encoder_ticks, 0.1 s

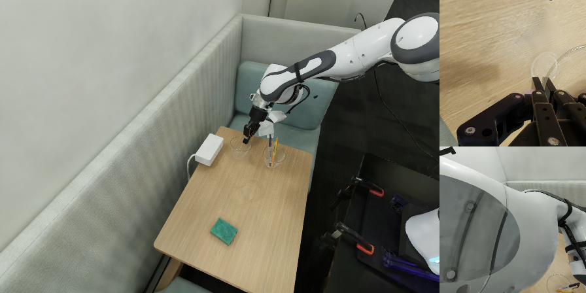R joints -49 72 34 -82 -9 137 -23, 627 -160 62, 3 48 -88, 8 88 48, 7. Camera 392 491 801, 32 -57 -76, -84 -54 5
1488,2866,2432,1120,1951,3602,1781,7

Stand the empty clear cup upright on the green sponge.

1492,2860,2428,1106,1948,3623,1790,7
